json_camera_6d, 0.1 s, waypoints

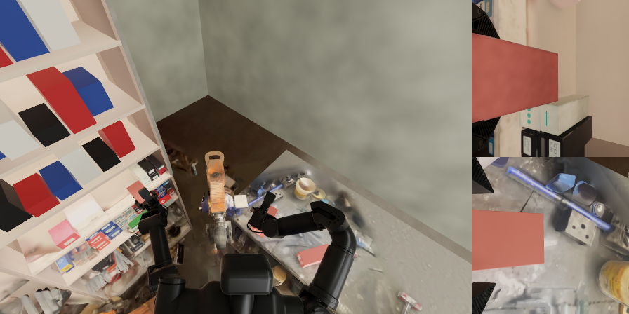R 169 332 1187, 27 24 93, 83 43 -35, 103. L -582 250 1312, -65 -14 74, 67 -56 49, 83. Camera 1206, 1 -65 -76
{"right": {"position": [0.169, 0.332, 1.187], "rotation": [0.484, -0.871, 0.086, 0.832, 0.427, -0.354], "gripper": 0.103}, "left": {"position": [-0.582, 0.250, 1.312], "rotation": [-0.344, -0.817, -0.463, 0.673, -0.558, 0.485], "gripper": 0.083}}

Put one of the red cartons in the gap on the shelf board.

{"right": {"position": [0.182, 0.345, 1.223], "rotation": [0.493, -0.866, 0.084, 0.826, 0.436, -0.357], "gripper": 0.103}, "left": {"position": [-0.623, 0.231, 1.346], "rotation": [-0.328, -0.823, -0.464, 0.683, -0.546, 0.486], "gripper": 0.043}}
